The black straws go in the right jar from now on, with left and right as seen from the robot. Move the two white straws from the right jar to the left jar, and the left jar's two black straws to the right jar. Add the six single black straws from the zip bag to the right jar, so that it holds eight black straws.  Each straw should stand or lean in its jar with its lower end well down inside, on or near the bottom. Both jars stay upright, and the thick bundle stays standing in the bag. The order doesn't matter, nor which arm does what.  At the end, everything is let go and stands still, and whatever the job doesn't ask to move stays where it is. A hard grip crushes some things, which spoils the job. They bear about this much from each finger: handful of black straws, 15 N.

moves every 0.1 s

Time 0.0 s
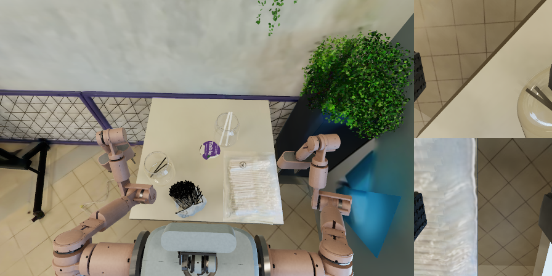C560 R603779358500600504600500496082e620746311 L394780364499600503577499564082e416749319

R491497512502501500500e494496505
R467487544509504502500e478486519
R440471577516507503500e461473532
R422455594521507502500e449460539
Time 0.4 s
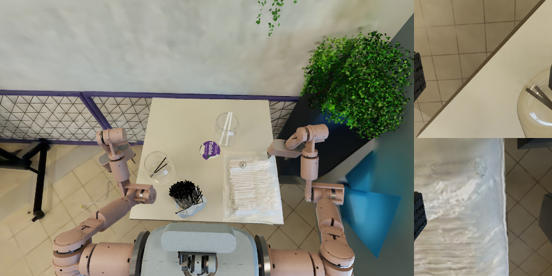C560 R589772381500598519599502486082e611739319 L394780364499600503577499564082e416749319

R416443592524505500500e446453535
R426441574522503499500e453455527
R450457545515500499500e469469515
R477480517507499500500e487487506
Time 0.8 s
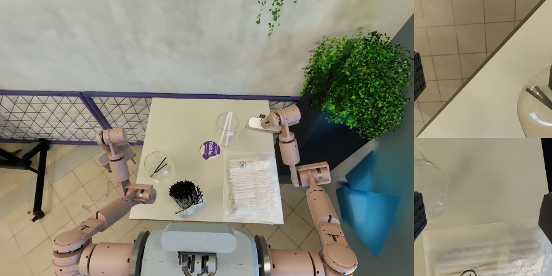C560 R565753408504590544598505482082e595724329 L394780364499600503577499564082e416749319

R493495503
R497498501
R497498501
R497499500
R498499500
hold
R488502505501501499500e491498500
R463508517505505498500e469496500
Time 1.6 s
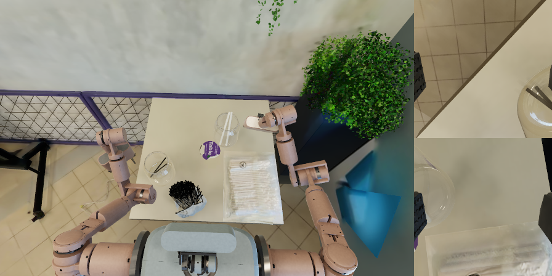C560 R561754410506589546598504479082e590723329 L394780364499600503577499564082e416749319

R435510526511508496500e447493497
R419505526517506494500e436489492
R421496520519502493500e441488489
R443492511513499495500e460490491
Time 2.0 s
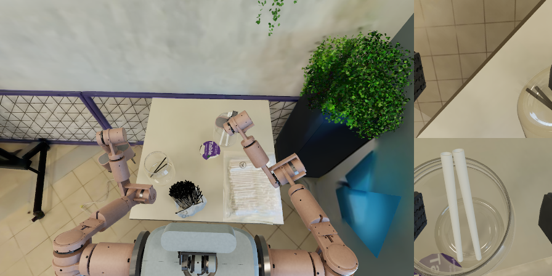C560 R533755421517575564596502471082e570720327 L394780364499600503577499564082e416749319

R475494503505498498500e483495496
R494498500
hold
hold
hold
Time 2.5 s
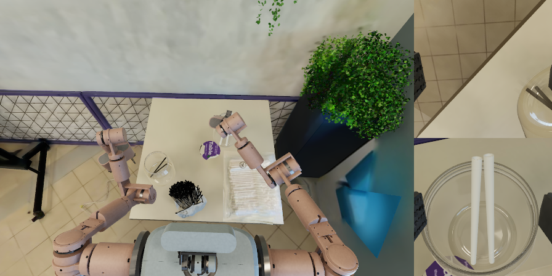C560 R529754422517573566596502473082e566719327 L394780364499600503577499564082e416749319

R500505498500499500460
R500510497500499500460
R500512501500499500482
R501512506500500500493
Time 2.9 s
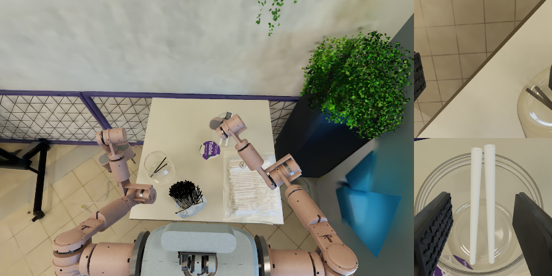C560 R529758422517573566596502474042e567721326 L394780364499600503577499564082e416749319

R501512507
R502512507e505497503
R502512507e506496503
R502510508
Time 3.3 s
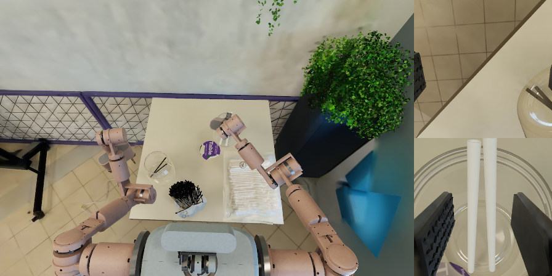C560 R530763425517573566596502473040e567720327 L394780364499600503577499564082e416749319

R501511508
R501512507
R502512507
R501512507
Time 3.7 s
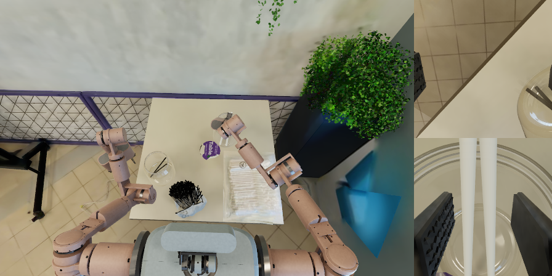C560 R531768429517573566596501473040e567720327 L394780364499600503577499564082e416749319

R501511507
R501509506e501496502
R501509505e502495502
R501507505
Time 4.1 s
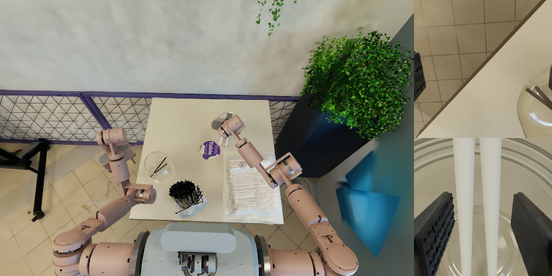C560 R532772431517573566596501473040e567719327 L394780364499600503577499564082e416749319

R501507505
R500506504
R500499503500500500487
R501493504500500500487
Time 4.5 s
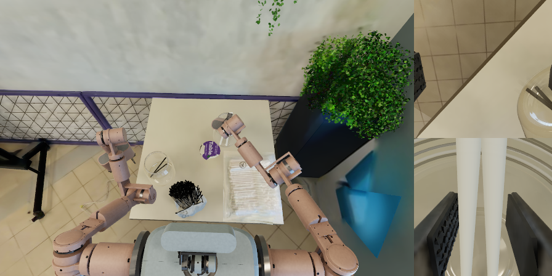C560 R532774433518573566596501473031e566718327 L394780364499600503577499564082e416749319

R500494503500500500482
R500499501500500500485
R499500500500499500494
hold
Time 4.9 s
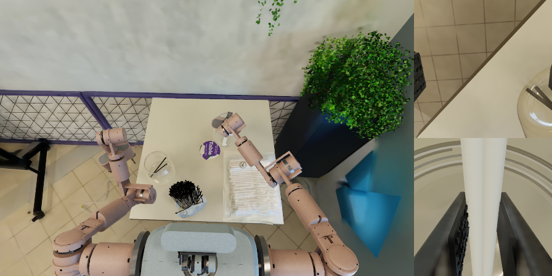C560 R532773433517573566596501474018e566717327 L394780364499600503577499564082e416749319

hold
hold
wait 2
R500494500
R500488500
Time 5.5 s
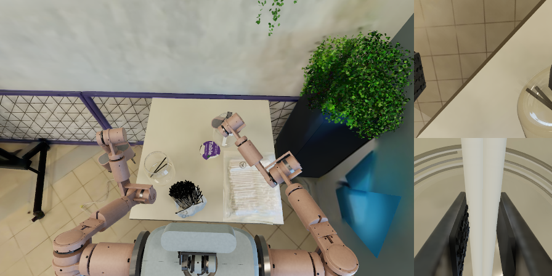C560 R532771433517573566597501474017e566717327 L394780364499600503577499564082e416749319

R500486500
R500489500
R500495500
hold
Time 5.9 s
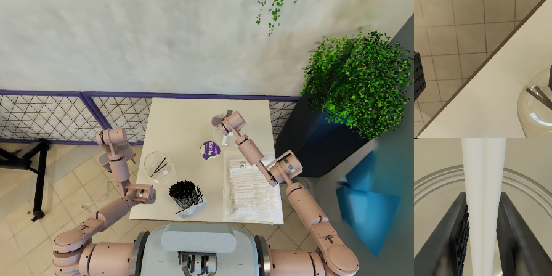C560 R532768433517573566597501474017e566715328 L394780364499600503577499564082e416749319

hold
hold
R502482507502498499500e504494503
R505437519507493495500e512476511
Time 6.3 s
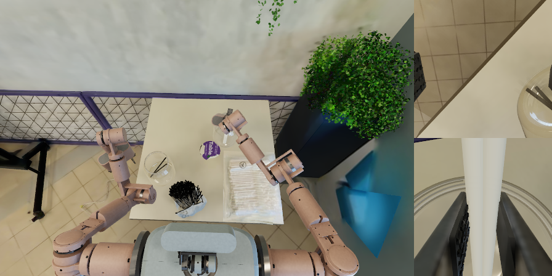C560 R532761435516572568597499477017e568712329 L394780364499600503577499564082e416749319

R509386527513488491500e522454517
R511353524517485487500e530438517
R512351511517485484500e531433512
R510373499514487485500e527440506
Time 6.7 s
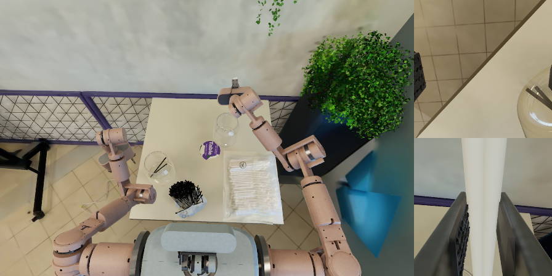C560 R536706442512553584598481498017e578690334 L394780364499600503577499564082e416749319

R507418494510492490500e519461501
R504467497504497497500e509485500
R502494499
hold
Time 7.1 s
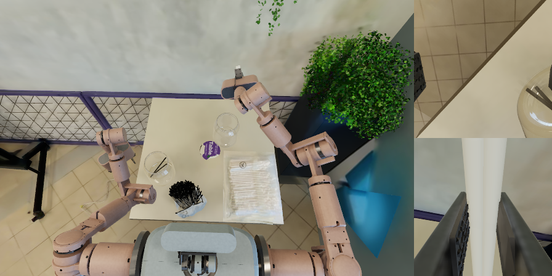C560 R537691440511547587597475501017e582682334 L394780364499600503577499564082e415748319

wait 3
L500499502501501500500e499500500
L501497508502505500500e496499502
L502494515504510500500e493498503
L504490521506515500500e489497505
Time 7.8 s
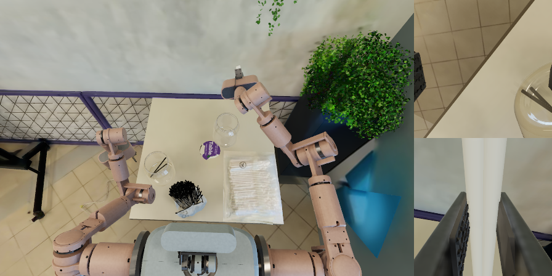C560 R537691440511548587597475501017e582682334 L396779368500600507584496555082e413748320

L506486526508519500500e486496506
L509483529509523500500e483495507
L513481531510526501500e481494508
L516479530510529502500e478493508
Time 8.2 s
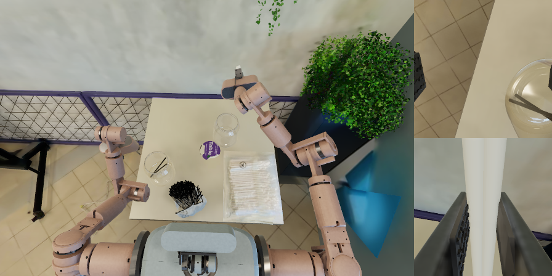C560 R537691440511548587597475501017e582682334 L401771380505598520598491520082e406746324

L520478527509532502500e477491509
L524478522509534502500e475490509
L527479517509535502500e474489508
L529481510507535503500e474488508
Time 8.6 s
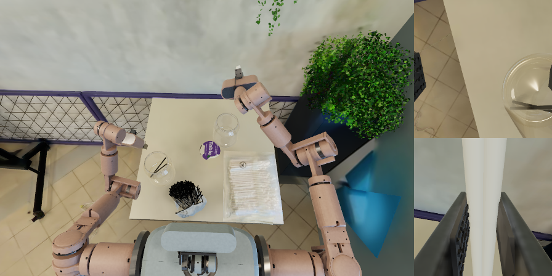C560 R537691440511548587597475501017e582682334 L413763388516595527594494467082e396742327

L530484502506535503500e474487507
L530487495505535503500e475487506
L529491488503534503500e475486506
L526494482501533502500e476486505
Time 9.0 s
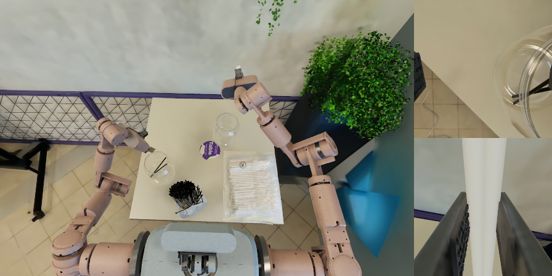C560 R537691440511548587597475501017e582682334 L426758385526594522564500423082e386736330

L522496477500531501500e478486504
L519498474499528501500e479487503
L516500472498525501500e481488502
L512501473498521501500e484489501
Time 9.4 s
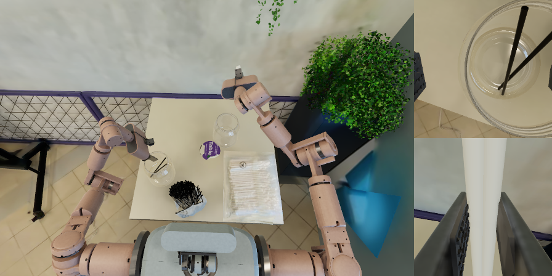C560 R537691440511548587597475501017e582682334 L434757373532595508528499404082e378731332

L509501476497518500500e486491501
L506501479497515500500e489492501
L504500484498510500500e492495500
L502500491499505500500e495497500
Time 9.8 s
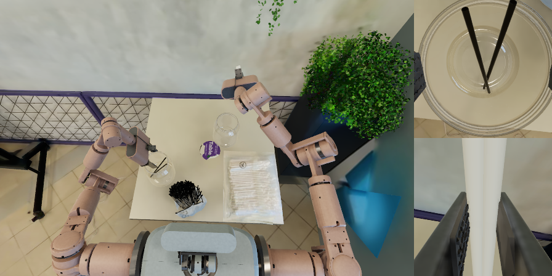C560 R537691440511548587597475501017e582682334 L436758365532595499509495401082e374728332

L500500497e497499499
hold
hold
hold
hold
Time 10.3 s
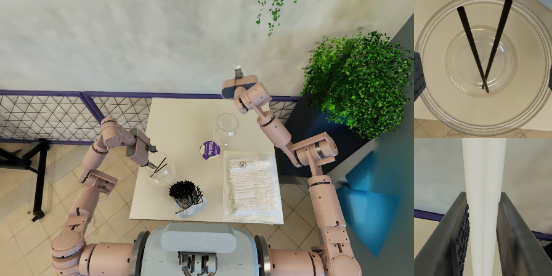C560 R537691440511548587597475501017e582682334 L436758365532595498508495400082e374728332

L502502501500500500465
L504503502500499500465
L505508501500499500487
L505512500
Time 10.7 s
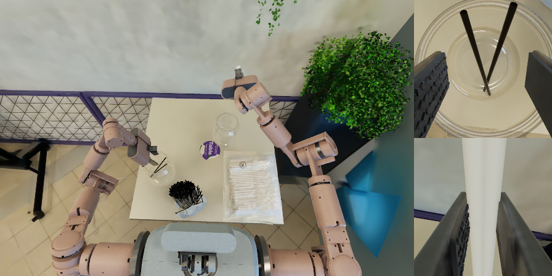C560 R537691440511548587597475501017e582682334 L437759366532595499509496401050e374729332

L504514500
L504514500
L505514499
L505514499
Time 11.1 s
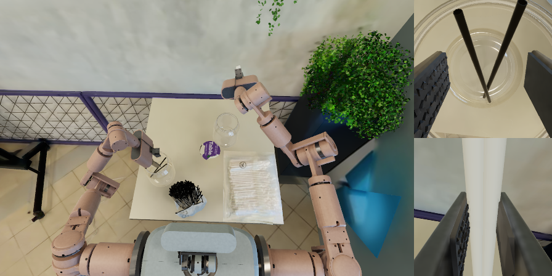C560 R537691440511548587597475501017e582682334 L439765365532595499509496401049e375733330

L503509500
L503509500
L504512500
L504514499
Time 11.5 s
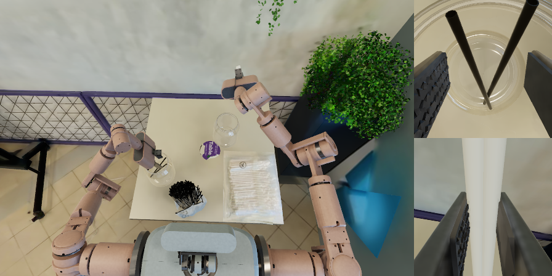C560 R537691440511548587597475501017e582682334 L441769365532595499509496400049e376735329

L504513499
L504512500
L504512500
L503510499
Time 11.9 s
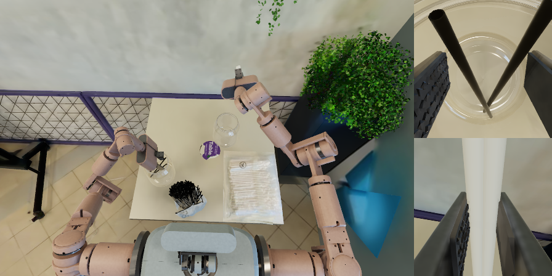C560 R537691440511548587597475501017e582682334 L442774365532595499509496400049e376738328

L504500500500500500471
L506491501500500500471
L507488502500500500489e502489508
L504493501500500500486e499492505
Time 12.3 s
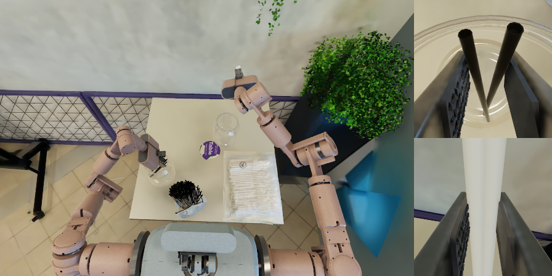C560 R537691440511548587597475501017e582682334 L445772366533595499509496400018e378736329

L501498501500500500487
L500500500500500500495
hold
hold
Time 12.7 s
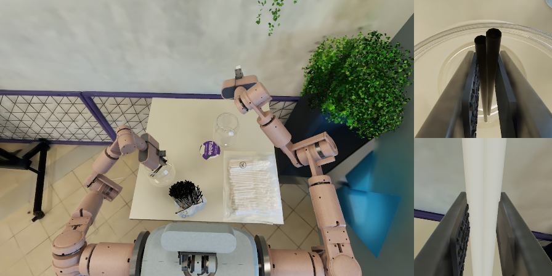C560 R537691440511548587597475501017e582682334 L445771366533595499509496400010e377735329

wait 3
L499494500500500498500
L498488500501500497500
L497486500501500497500
L498489500
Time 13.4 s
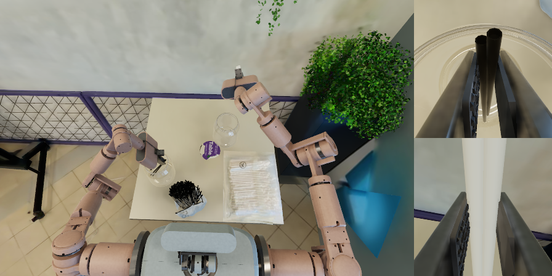C560 R537691440511548587597475501017e582682334 L445768365536593499509496400009e376735329

L499495500
hold
hold
hold
L499487505500498497500e496494502
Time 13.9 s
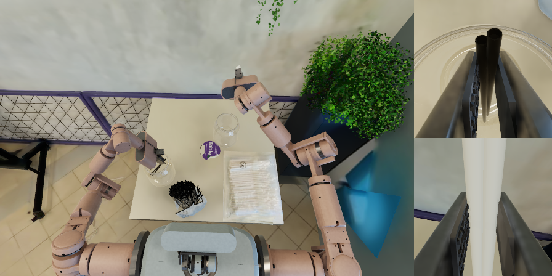C560 R537691440511548587597475501017e582682334 L445766366537593499509496400009e375732330

L498454517502496490500e487476508
L495414527504494483500e478456512
L494387527506494478500e474445512
L494385518507496479500e476447508
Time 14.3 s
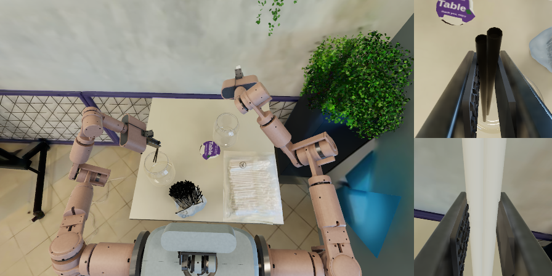C560 R537691440511548587597475501017e582682334 L444730374559580506515497401009e368718334

L494419508505498485500e484463503
L497465503503499494500e493485500
L499493501
hold
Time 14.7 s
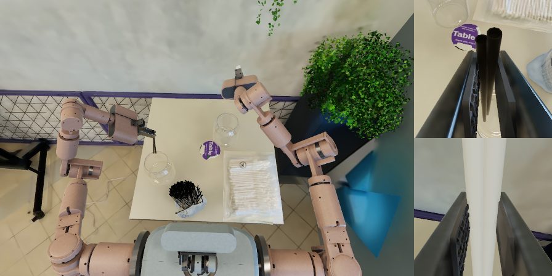C560 R537691440511548587597475501017e582682334 L442715376566574510516498401009e365710335

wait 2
L506499503500500498500e503501502
L523496514500501495500e512501506
L544494528501501491500e525501511
L561492538502500489500e535502514
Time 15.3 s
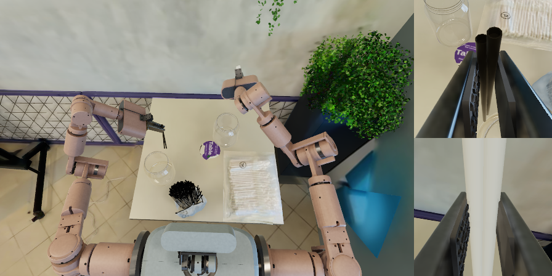C560 R537691440511548587597475501017e582682334 L455713384573567510516498401009e371710337

L573493544503499488500e544501515
L580496547504499488500e550500514
L582500546505499490500e553498512
L580503541507498493500e553496509
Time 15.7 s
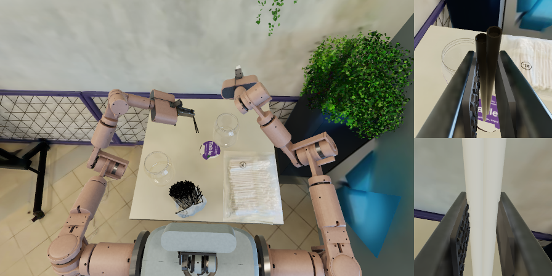C560 R537691440511548587597475501017e582682334 L489712403583554516518502402009e391710342

L574506534507498495500e549495505
L563507525507499497500e543495503
L547506517506499499500e533496501
L528503509504500499500e520497500
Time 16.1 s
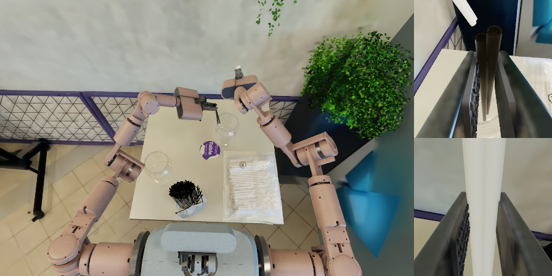C560 R537691440511548587597475501017e582682334 L512714412585548523520511403009e407708343

L512501502e508499500
L503500500
hold
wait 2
L504510504500498500500e504503499
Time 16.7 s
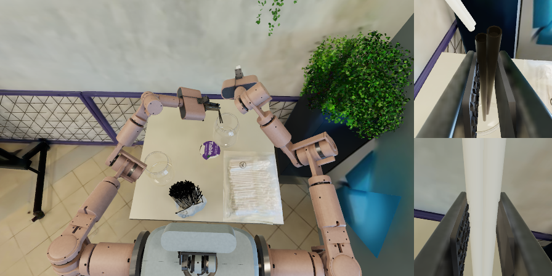C560 R537691440511548587597475501016e582682334 L514715413585547524521512403009e410709342

L514537514500496501500e514511496
L524570523500494504500e525519493
L530591521500493505500e533523489
L529596512502494507500e533525487
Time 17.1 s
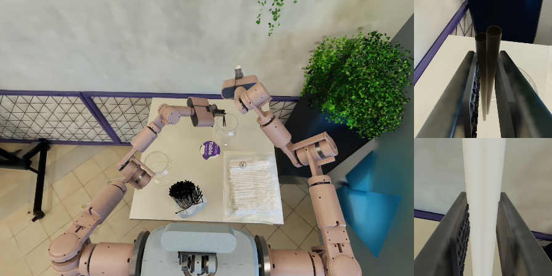C560 R537691440511548587597475501016e582682334 L524744422579551532529515405009e418715339

L524583503503496507500e528521487
L515553498502499504500e519513491
L506521497e508505496
L502503499
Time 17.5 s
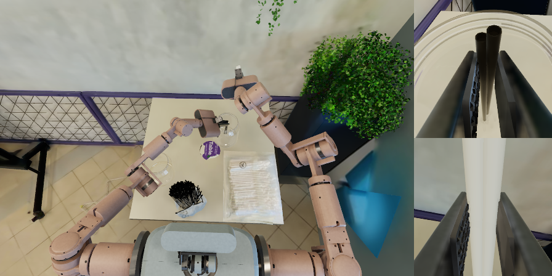C560 R537691440511548587597475501016e582682334 L529764422576555535530519406009e425721335

hold
hold
hold
hold
L500500500500500500510
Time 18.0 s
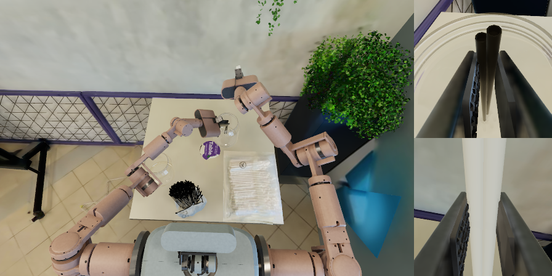C560 R537691440511548587597475501017e582682334 L529763422576555535530519406012e425721335

L500500500500500500510
hold
hold
hold
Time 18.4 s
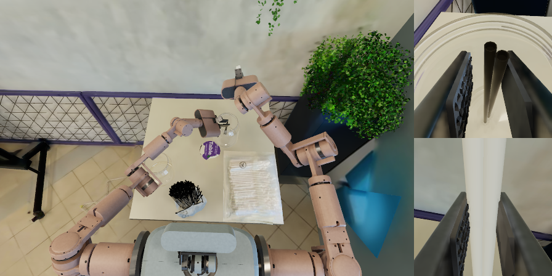C560 R537691440511548587597475501017e582682334 L529763422576555535530519406018e425721335

hold
L497495499
L495490497
L494488497
L494491498e485497505
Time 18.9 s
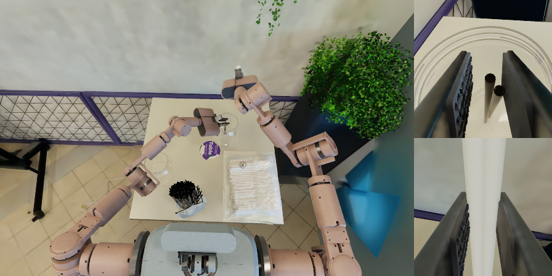C560 R537691440511548587597475501017e582682334 L528759421576554535530518406018e422722336

L494490498e483495506
L492490497
L494491498
L497496500
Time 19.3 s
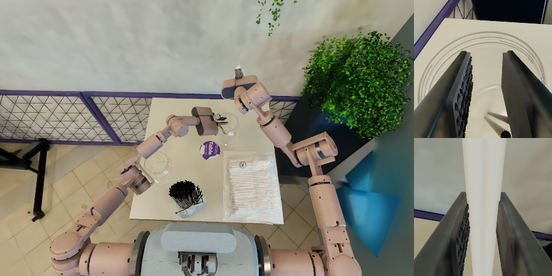C560 R537691440511548587597475501017e582682334 L526755420576554535530519406018e417720338

hold
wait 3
L479495515501497501500e490497503
L427477552505490502500e467488508
L369451586510484502500e442477511
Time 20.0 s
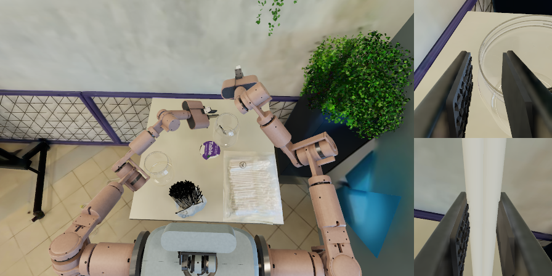C560 R537691440511548587597475501017e582682334 L506748435572553545537525411018e409717340

L408463557507489501500e460483507
L398452551507487500500e457480503
L370434556511485500500e446474501
L412454536507489500500e463482500
